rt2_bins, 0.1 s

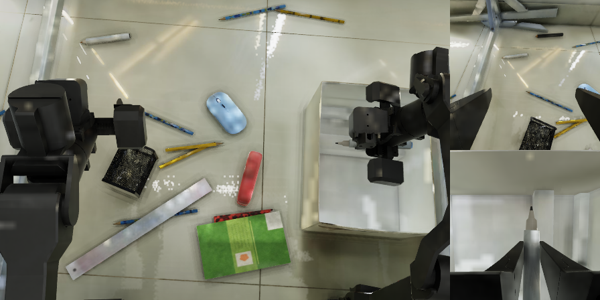R 330 -253 137, 2 26 -97, 100 -10 -1, 13. L 348 232 291, 76 1 -65, 1 -100 -1, 86. Camera 109 53 883, 27 -5 -96, -2 -100 5

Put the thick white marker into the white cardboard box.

0 118 129 110 134 132 129 255 128 128 128 128 128 128 0
